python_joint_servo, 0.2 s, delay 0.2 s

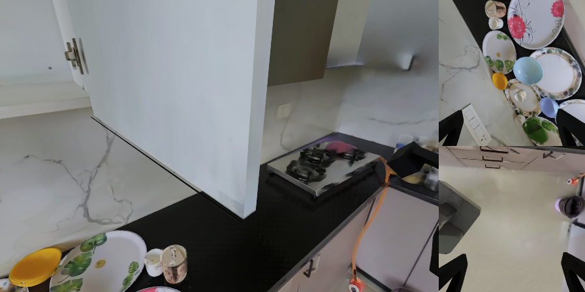R joints -16 -157 -4 139 -129 -47 13, 347 -240 487, 27 -1 -96, 62 -77 18, 90. L joints 94 121 -28 -152 35 40 92, 185 315 556, 57 2 -82, -82 0 -57, 89. Torso joints -240. Base. Head 0 24. Camera 147 59 717, 91 0 -41, 0 -100 0
right.servo_j([-0.282, -2.735, -0.067, 2.426, -2.246, -0.817, 0.232])
right.gripper.move(0.090)
left.servo_j([1.638, 2.118, -0.489, -2.659, 0.609, 0.695, 1.608])
left.gripper.move(0.089)
torso.move(-0.240)
base.move(0.000, 0.000, 0.000)
head.move(0.000, 0.428)

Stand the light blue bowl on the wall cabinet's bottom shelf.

right.gripper.move(0.089)
base.move(0.004, -0.001, -0.005)
